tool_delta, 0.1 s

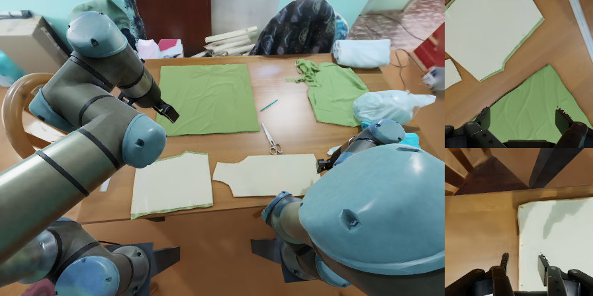R 445 705 253, 0 100 1, -100 0 0, 42. L -175 489 367, 7 97 24, -83 -8 55, 88. Camera 757, 3 90 44, 100 -3 0

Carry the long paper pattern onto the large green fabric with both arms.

R500500500500500500501 L479427572507508528500
